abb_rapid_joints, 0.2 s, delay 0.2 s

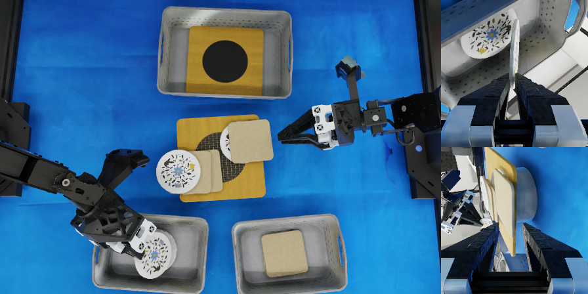R joints -14 6 72 -21 -59 94, 18 -124 76, -9 93 -35, 2 -35 -94, 26. L joints -19 0 50 -86 20 -10, -188 142 83, -51 -43 -74, -17 -80 58, 3. Camera -156 6 786, 21 -1 -98, 0 -100 1
T_ROB_R: MoveAbsJ [-14.4,5.8,71.5,-21.2,-58.8,94.5], vmax, fine, tool0;
T_ROB_R: g_MoveTo 26.4;
T_ROB_L: MoveAbsJ [-19.2,0.3,50.4,-86.0,20.4,-10.4], vmax, fine, tool0;
T_ROB_L: g_MoveTo 3.5;

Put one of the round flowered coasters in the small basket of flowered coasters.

T_ROB_R: g_MoveTo 27.0;
T_ROB_L: MoveAbsJ [-18.6,1.7,51.9,-93.5,20.5,-2.8], vmax, fine, tool0;
T_ROB_L: g_MoveTo 27.0;
